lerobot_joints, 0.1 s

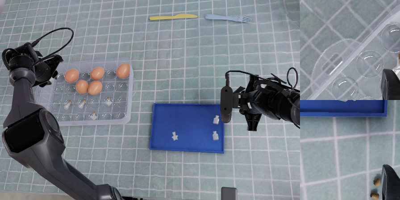R joints 41 96 -51 -14 25 -35, 293 -77 54, 34 16 -93, 94 -7 33, 13. L joints 27 106 -88 7 55 -19, 382 530 91, 22 21 -95, 71 -70 1, 18. Camera -30 7 863, 38 21 -90, 6 -98 -21
{"right_j1.pos": 41.0, "right_j2.pos": 96.4, "right_j3.pos": -51.4, "right_j4.pos": -14.5, "right_j5.pos": 24.9, "right_j6.pos": -35.3, "right_grip.pos": 13, "left_j1.pos": 26.6, "left_j2.pos": 106.2, "left_j3.pos": -88.1, "left_j4.pos": 6.7, "left_j5.pos": 54.9, "left_j6.pos": -19.2, "left_grip.pos": 18}

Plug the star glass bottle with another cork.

{"right_j1.pos": 35.7, "right_j2.pos": 99.8, "right_j3.pos": -57.3, "right_j4.pos": -7.2, "right_j5.pos": 34.1, "right_j6.pos": -31.5, "right_grip.pos": 13, "left_j1.pos": 26.9, "left_j2.pos": 107.6, "left_j3.pos": -85.5, "left_j4.pos": 6.7, "left_j5.pos": 55.0, "left_j6.pos": -20.0, "left_grip.pos": 12}
